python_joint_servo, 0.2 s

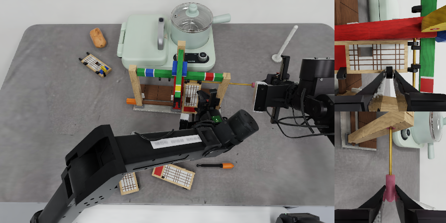R joints -1 72 56 -25 -15 -86, 378 -265 179, 69 21 -69, 71 -5 70, 14. L joints -66 129 96 -9 -70 -128, 371 -97 138, 95 19 -25, 26 -2 96, 10. Camera -2 -1 702, 49 1 -87, 1 -100 0
right.servo_j([-0.009, 1.263, 0.982, -0.440, -0.259, -1.506])
right.gripper.move(0.014)
left.servo_j([-1.144, 2.255, 1.669, -0.165, -1.223, -2.230])
left.gripper.move(0.010)

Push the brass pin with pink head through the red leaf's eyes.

right.gripper.move(0.000)
left.gripper.move(0.000)
